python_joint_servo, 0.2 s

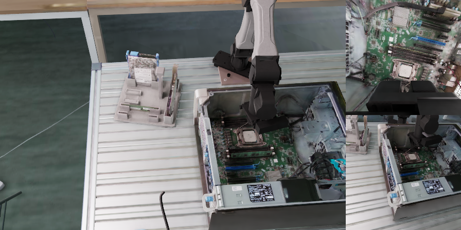R joints 30 100 71 -52 -3 -17, 262 150 79, 10 11 -99, 73 -68 -1, 0. Camera 1035 308 1119, -51 -30 -80, -50 86 0
arm.servo_j([0.532, 1.748, 1.234, -0.916, -0.051, -0.289])
arm.gripper.move(0.000)

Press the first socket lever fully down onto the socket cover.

arm.servo_j([0.549, 1.688, 1.213, -0.934, -0.046, -0.263])
